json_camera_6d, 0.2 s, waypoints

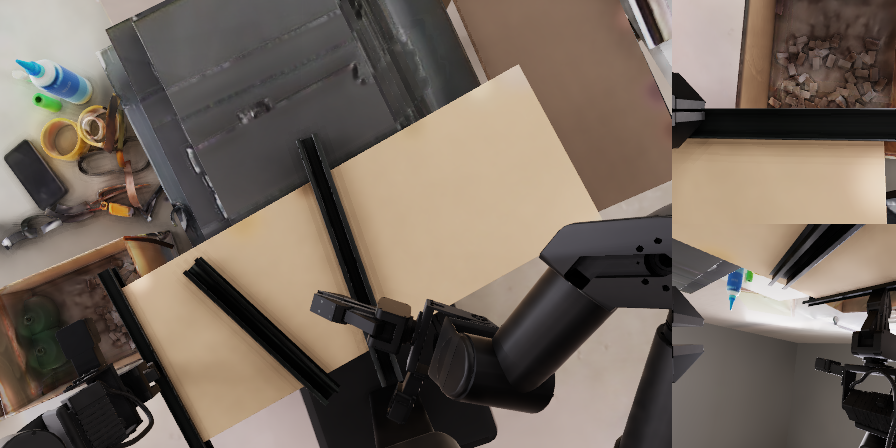R -17 114 738, -95 -28 14, -17 8 -98, 14. L -323 257 883, -2 1 100, 88 -47 3, 3. Camera 910, -2 1 -100
{"right": {"position": [-0.017, 0.114, 0.738], "rotation": [-0.267, 0.956, 0.120, -0.169, 0.076, -0.983], "gripper": 0.014}, "left": {"position": [-0.323, 0.257, 0.883], "rotation": [-0.472, -0.881, 0.002, 0.881, -0.472, 0.025], "gripper": 0.003}}

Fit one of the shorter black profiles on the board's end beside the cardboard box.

{"right": {"position": [-0.017, 0.115, 0.738], "rotation": [-0.268, 0.956, 0.120, -0.168, 0.077, -0.983], "gripper": 0.014}, "left": {"position": [-0.320, 0.255, 0.883], "rotation": [-0.472, -0.881, 0.002, 0.881, -0.472, 0.012], "gripper": 0.000}}
